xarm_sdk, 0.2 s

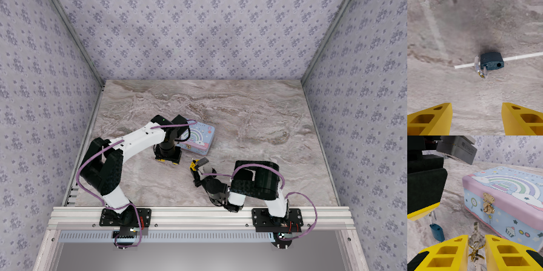R 206 27 75, 85 52 -12, 52 -85 -1, 14. L 221 139 74, -6 6 -100, -20 -98 -5, 42. Camera -164 -8 945, 50 0 -86, 0 -100 0
right.set_servo_cartesian([205.6, 26.6, 75.5, -174.8, -82.9, 26.3])
right.set_gripper_position(124)
left.set_servo_cartesian([221.2, 138.6, 74.5, -177.4, 4.0, -11.4])
left.set_gripper_position(387)

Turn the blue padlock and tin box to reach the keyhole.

right.set_servo_cartesian([204.6, 26.7, 70.4, -186.2, -82.5, 37.7])
right.set_gripper_position(69)
left.set_servo_cartesian([236.8, 129.1, 86.1, -179.7, 0.4, -12.5])
left.set_gripper_position(391)
